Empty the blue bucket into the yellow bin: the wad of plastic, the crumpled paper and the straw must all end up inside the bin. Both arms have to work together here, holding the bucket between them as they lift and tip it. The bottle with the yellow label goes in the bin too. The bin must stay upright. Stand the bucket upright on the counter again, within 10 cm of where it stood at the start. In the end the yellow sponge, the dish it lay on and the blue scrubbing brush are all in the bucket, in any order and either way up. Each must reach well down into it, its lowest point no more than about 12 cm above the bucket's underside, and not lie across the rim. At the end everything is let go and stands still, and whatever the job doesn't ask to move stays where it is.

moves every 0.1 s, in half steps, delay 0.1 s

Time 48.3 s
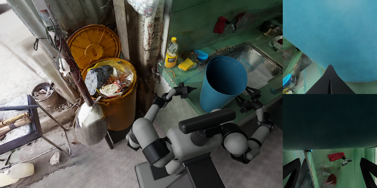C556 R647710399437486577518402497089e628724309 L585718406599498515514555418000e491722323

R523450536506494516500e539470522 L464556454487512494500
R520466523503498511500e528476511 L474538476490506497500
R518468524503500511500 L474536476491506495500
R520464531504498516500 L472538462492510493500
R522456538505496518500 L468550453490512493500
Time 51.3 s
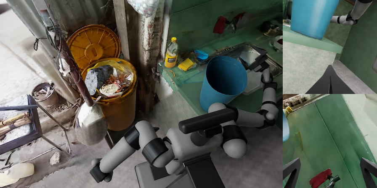C556 R650669440428467561548413509089e649692342 L524746352593472523513466407000e455699284

R500476515494498498500 L443498493475490507500
R498476520492498500500e499490510 L435488495470486503500
R499476516e498496508 L445494494477490506500
R500474515496500501500 L443494493477490506500
R497476518492498498500 L437488494470486503500
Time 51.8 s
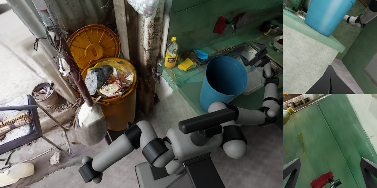C556 R648666443426472561545412515089e650689344 L511744349591480537522448417000e448683282

R498476514 L446494492475490505500
R498470512496498499500 L449494495479490506500
R500480515494498500500 L452490494477490501500
R500482515494498500500 L449494489476490503500
R503480509 L465492500486494504500
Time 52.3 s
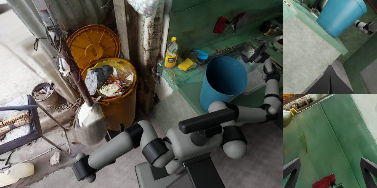C556 R645663446422478559540411520089e650686346 L499743346587489549529432432000e446671282

R506480508 L475492501489496503500
R505486510495502503500 L473492498487496502500
R505486510 L471494498487496502500
R504486507498500501500 L475494499489496501500
R504488507 L482494499491496502500
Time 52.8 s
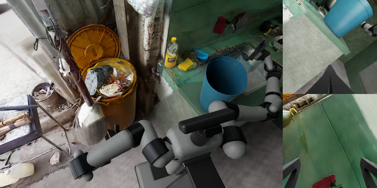C556 R644661448422481559539411522089e650683347 L493742345585495553533427440000e446664282

R505484506498500501500 L482494499491496502500
R507484506 L481492501491496502500
R507486506 L479494500491496502500
R507488506 L485494502493498502500
R507490504 L491496503
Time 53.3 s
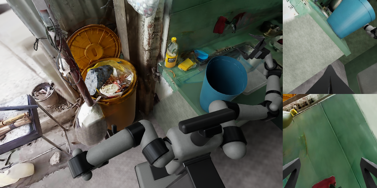C556 R644659449421482558538410523089e650682348 L490741344583498555535424445000e446660283

R507492504 L495496503
R507492504 L495496503
R508492502 L495496503
R508492502 L497498503
R506492502
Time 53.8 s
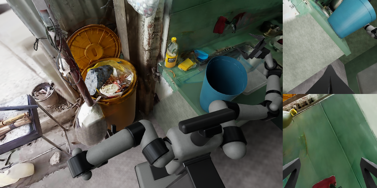C556 R644659449421482559538411524089e650682348 L489741344583499555535423446000e446659283

R504494501
R502496501
hold
hold
R500496500
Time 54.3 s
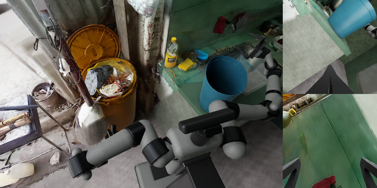C556 R644659449421482559539411524089e650681348 L489741344583500555535423447000e446659283

hold
R495494503498498499500e499494502
R481488513492496500500e500482506
R460478530486492498500e500466513
R434466539480486496500e498446520
R420456543475486494500e498430522
R415446541471486491500e497414518
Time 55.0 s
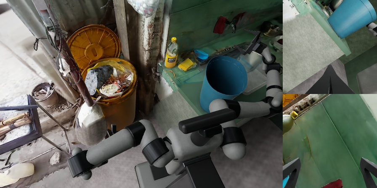C556 R637656456419490557537415537089e650674350 L489741345583500555535423446000e446659283

R414450537466490488500e496402513
R421452527461494484500e494396500
R433458509458498481500e493388488
R456468493455506482500e492384471
R480480477453514482500e491386453
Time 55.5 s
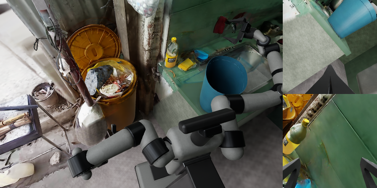C556 R619649463417519552527432568089e649651350 L489741344583500555535423447000e446659283

R506488460455522482500e489392438
R528488442457526485500e489402426
R549496427457532489500e488414415
R565512415459536492500e488430409
R564516405461536497500e489446405
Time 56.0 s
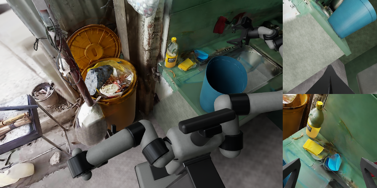C556 R624653451433552553539464585089e646627335 L489741344583500555535423447000e446659283

R559510401466534502500e489458407
R553512401472532504500e489472411
R542518408475528507500e491482420
R530516423481522507500e493490435
R519510443488516507500e494496452
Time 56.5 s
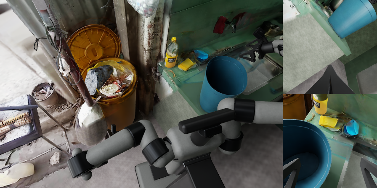C556 R638660427447567553563490577089e643619314 L489741344583500555535423447000e446659283

R509506465493508504500e496498472
R500500487e499498489
R495500496
R496502499
R496502499
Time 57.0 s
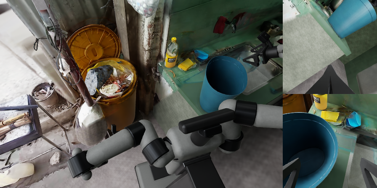C556 R641661421449568553568494573089e643619309 L489741344583500555535423447000e446659283

R496502499
R496502499
R496502499
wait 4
B506500503
B511501505
B515502507
B518503507
B519503508
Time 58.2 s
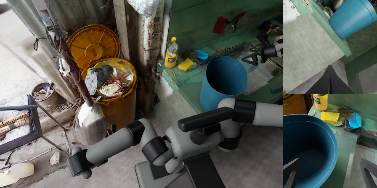C556 R639661424448568552567495574089e642619311 L488741346583500556535423447000e446659284

B520503508
B520503508
B520503508
B520504508
B519504509
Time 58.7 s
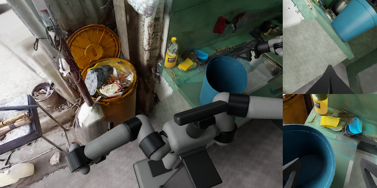C556 R634661431447568551566495575089e639619318 L484741350582500558537423448000e443659287

B519504509
B519503508
B520503508
B520503508
B520503508
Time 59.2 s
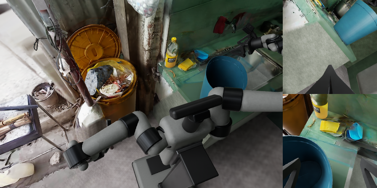C556 R628661439446568550564495577089e636619326 L481741354580500559538423448000e441659291

B520503508
B520503508
B519503509
B519503509
B519503508
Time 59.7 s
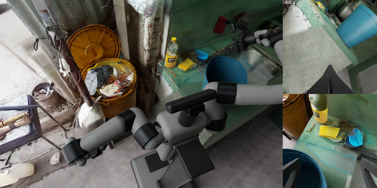C556 R622661446445568549562495578089e633619334 L477741358579500561539423449000e439659294

B520503508
B520504508
B520504508
B520504508
B519503508
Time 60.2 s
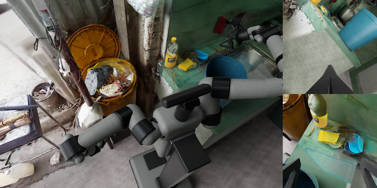C556 R616661453444568547560495580089e629619341 L473741362578500563540423450000e436659297

B519503508
B519503509
B520503508
B520503508
B520503508
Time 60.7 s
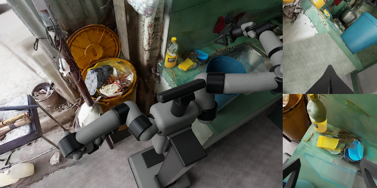C556 R610661460443568546559495581089e626619348 L469741366576500565541423451000e434659300

B520503508
B520503508
B519503509
B519503509
B519503509
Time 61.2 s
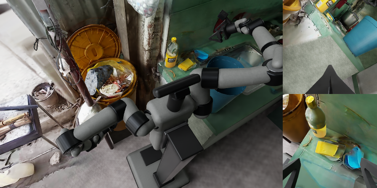C556 R604661467442568545557495582089e622619356 L465741370575500566542423452000e431659303

B520503508
B520503508
B520503508
B520503508
B520503508
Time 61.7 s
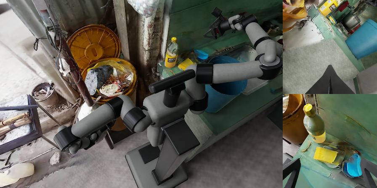C556 R598661474441568543555495583089e618619363 L460741374573500568543423453000e428659306

B520503508
B519503508
B519503508
B519504508
B520504508
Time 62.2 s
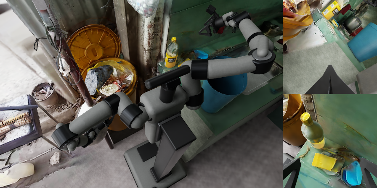C556 R591661481440568542553495585089e614619370 L456741377572500570544423454000e425659309

B520503508
B520503508
B520503509
B520503509
B520503509
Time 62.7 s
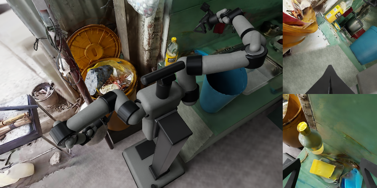C556 R584661487439568541551495586089e610619377 L452741381570500571545423455000e423659312

B520503508
B519503508
B514502505
B509502503
B505501501
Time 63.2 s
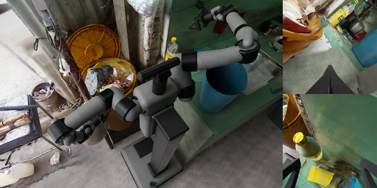C556 R578661493438568539549495587089e606619383 L448741384569500573546423456000e420659314

hold
hold
hold
hold
R485516487502498508484
R468534472504496514484
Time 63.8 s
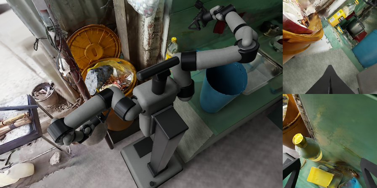C556 R577662493437567539549495587085e605619383 L447741384569500573546423456000e420659314

R455542465506494517492
R453530469510494519500
R456532468510494519500
R474516481505496512500
R469516487506496510500
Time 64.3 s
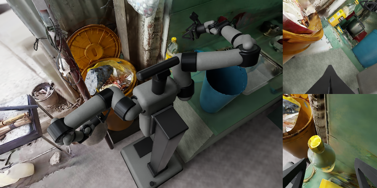C556 R567674484427557537545500589072e606621379 L447741384569500573546423456000e420659315

R455524486508496514500
R447540479505496515500
R465522489504496509500
R468512503503498506500
R469514510
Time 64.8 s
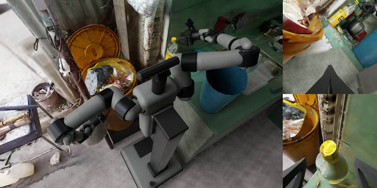C556 R559680482421549538543499590072e606622380 L447741384569500573546423456000e420659315

R464518507
R468514507
R478510506
R481508505
R482506503
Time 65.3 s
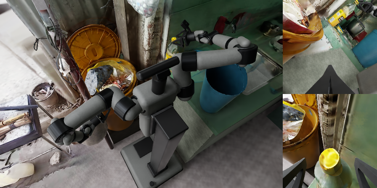C556 R553683484421548538543499590072e606623384 L447741384569500573546423456000e420659315

R482506503502498504500
R482506503
R484508504
R489504503
R495502501
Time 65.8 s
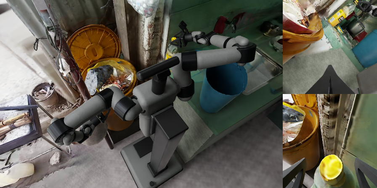C556 R550685485420547538543499590072e606624387 L447741384569500573546423456000e420659315

hold
hold
hold
hold
hold
hold
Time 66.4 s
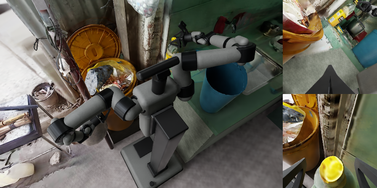C556 R549685485420547538542499591072e606624387 L447741384569500573546423456000e420659315

hold
hold
R500498500500500500460
R500498500500500500460
R500498500500500500460
R498498499500500500462
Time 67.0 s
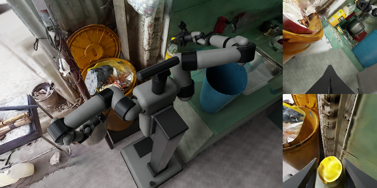C556 R549685485420547538542499591037e606624387 L447741384569500573546423456000e420659315

R498498499500500500467
R500498500500500500467
R500498500500500500467
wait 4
R501472498
R501444498
R486416488498494499490
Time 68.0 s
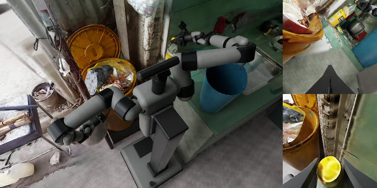C556 R549685484421548537543501590034e606624386 L447741384569500573546423456000e420659315

R471384483504486500490
R449406473510478503490
R444452461507476504490
R441482454501474503490
R437484457503474502490
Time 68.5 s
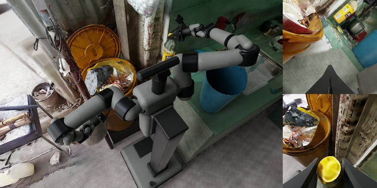C556 R540673477416549525530503595034e607622382 L447741384569500573546423456000e420659315

R434482462506476501490
R431484460508476502490
R429480464507476504490
R428478468507478504490
R426478472506480501490
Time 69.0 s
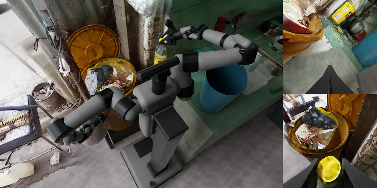C556 R525674466413548508511504599034e607623386 L447741384569500573546423456000e420659315

R425478473506480501490
R427478474506482501490
R429480475506484501490
R426480476504484500490
R425480478503484502490
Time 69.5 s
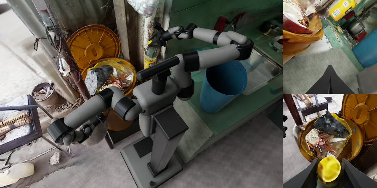C556 R507673459412548495496502600034e606625394 L447741384569500573546423456000e420659315

R423480477503486502490
R452482484501490503490
R452480484502490504490
R440482484503490502490
R424480479503486502490
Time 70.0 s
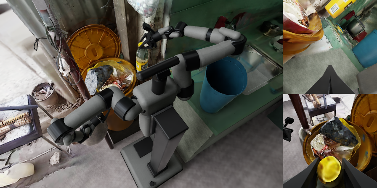C556 R493672454413548487486502599034e603628406 L447741384569500573546423456000e420659314

R423486477502486504490
R424490479502486504490e459508555
R427494483501488503490e456506553
R429500482505488503490
R430506481508486507490
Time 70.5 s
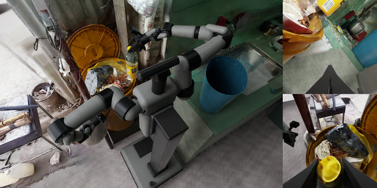C556 R476675448416548477476504597034e595632420 L447741384569500573546423456000e419659315

R438522483504488505490
R461538496502494504490
R478552499
R486552501
R490528506
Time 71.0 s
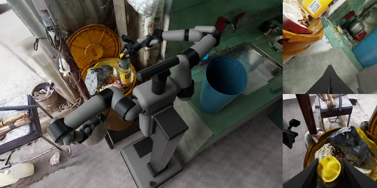C556 R466687444417548471469503595034e588639430 L447741384569500573546423456000e420659314

R491514504504498505490
R492512507506498506490
R494520506
R495516504
R494504503
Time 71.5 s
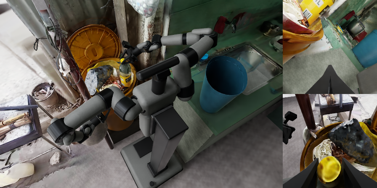C556 R466696444418549471468503595034e586644432 L447741384569500573546423456000e420659314

R493498505
R493498505
R494500506
R493498505
R493498505
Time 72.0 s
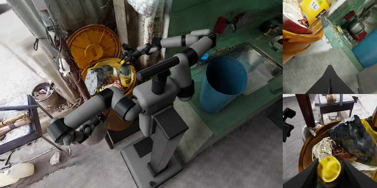C556 R465700444418549471468503595034e586646433 L447741384569500573546423456000e420659314

R493492505
R494486506
R494482506
R494482506
R493482508
R493482508
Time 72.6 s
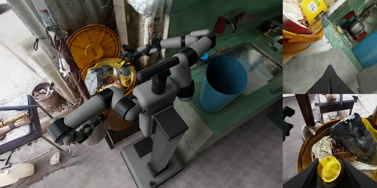C556 R465702444417548471468503595034e585647434 L447741384569500573546423456000e420659314

R494486506
R495486504
R496488502
R499492502
R499496502
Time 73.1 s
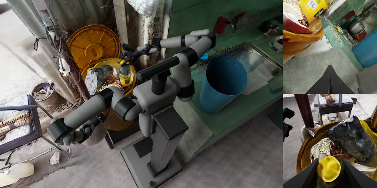C556 R465700445417547471468501595034e585646434 L447741384569500573546423456000e420659314

hold
hold
R500504500
R500510500
R498514499
R502520497
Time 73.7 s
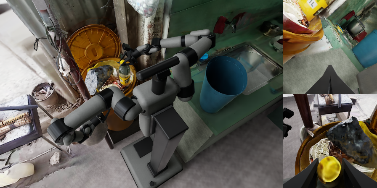C556 R464700445416547472468500595034e585647434 L447741384569500573546423456000e420659314

R502522497
R503520495
R501520494
R503522495
R501524494
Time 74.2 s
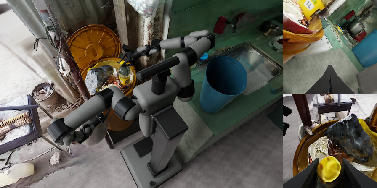C556 R464703446416547473468499595034e585648435 L447741384569500573546423456000e420659314

R504526493
R502524492
R501518494
R501518494
R503520495
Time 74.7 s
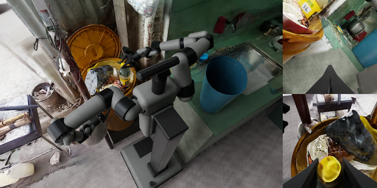C556 R464707446416547473469499595034e584650435 L447741384569500573546423456000e420659314

R504526493
R502526492
R502524492
R502518492
R502518492
